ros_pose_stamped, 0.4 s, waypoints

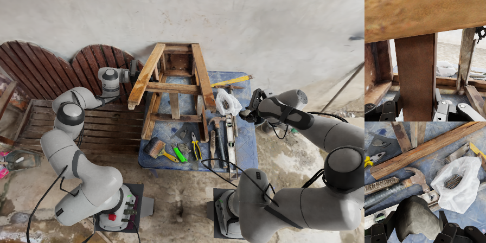R 492 -381 215, 18 43 -89, 93 -36 2, 68. L 731 164 188, 9 -97 -21, -99 -11 12, 48. Camera -21 -47 1244, 40 3 -92, 5 -100 -1
right_pose: {position: {x: 0.4918, y: -0.3809, z: 0.2146}, orientation: {x: -0.798, y: -0.553, z: -0.202, w: 0.126}}
right_gripper: {position: 0.0676}
left_pose: {position: {x: 0.7312, y: 0.1643, z: 0.1882}, orientation: {x: 0.604, y: -0.488, z: 0.438, w: 0.453}}
left_gripper: {position: 0.0483}

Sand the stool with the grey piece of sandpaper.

right_pose: {position: {x: 0.4882, y: -0.3288, z: 0.3265}, orientation: {x: -0.800, y: -0.555, z: -0.187, w: 0.130}}
right_gripper: {position: 0.0274}
left_pose: {position: {x: 0.7310, y: 0.1624, z: 0.1871}, orientation: {x: 0.604, y: -0.488, z: 0.438, w: 0.453}}
left_gripper: {position: 0.0083}
